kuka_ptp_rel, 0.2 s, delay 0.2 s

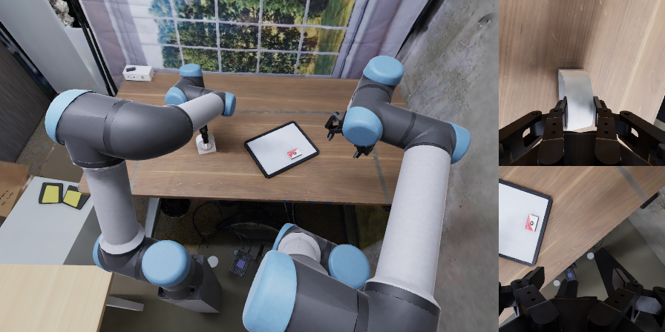R joints -205 -118 116 -90 -90 18, 332 -255 325, 3 -2 -100, -69 -73 -1, 85. L joints -194 -66 101 -110 -98 62, 539 220 83, -27 -8 -96, -92 -26 28, 28. Camera -150 33 981, 52 0 -85, 2 -100 2

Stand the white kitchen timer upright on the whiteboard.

L: PTP_REL {A1 -0.21, A2 -1.25, A3 -1.04, A4 2.25, A5 -0.05, A6 -0.19}
L: GRIP(0.0)
